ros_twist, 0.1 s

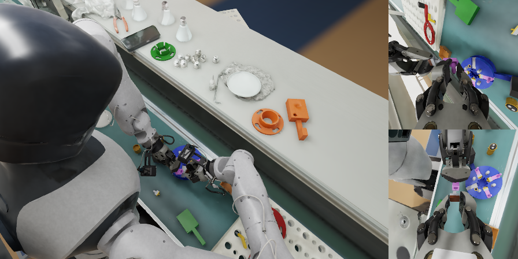R 280 -101 221, -32 64 -70, 95 24 -21, 22. L 264 -43 197, 5 -71 -71, -31 66 -68, 10. Camera 64 -334 1065, 38 35 -85, 68 -74 0

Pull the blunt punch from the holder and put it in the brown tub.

right_twist: {linear: {x: -0.002, y: 0.004, z: -0.003}, angular: {x: 0.00, y: 0.00, z: 0.00}}
right_gripper: {position: 0.000}
left_twist: {linear: {x: -0.001, y: 0.004, z: -0.005}, angular: {x: 0.00, y: 0.00, z: 0.00}}
left_gripper: {position: 0.000}
